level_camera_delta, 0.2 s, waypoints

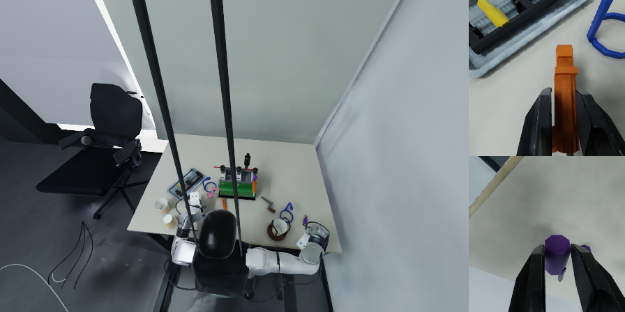R 416 976 272, 23 95 20, -70 1 72, 20. L -195 978 458, -14 65 75, 98 -1 18, 17. Camera 1026, 2 77 63, 100 -2 0

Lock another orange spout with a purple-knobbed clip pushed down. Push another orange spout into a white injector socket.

R497499503501501501480 L502499498499501499483
